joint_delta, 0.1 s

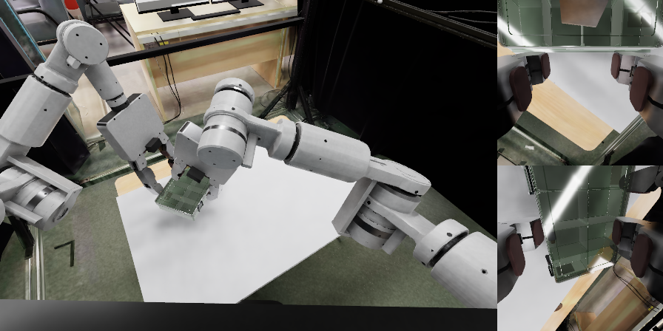R joints 164 -115 19 67 53 -86 107, 498 176 87, 24 35 -91, 36 84 41, 101. L joints -140 -83 124 -86 -51 119 61, 530 269 66, -9 -21 -97, -93 36 1, 101. Torso joints 183. Base. Head 0 50. Camera 60 -1 717, 64 0 -77, 1 -100 1

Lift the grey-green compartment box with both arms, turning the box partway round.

B507494507 E500499
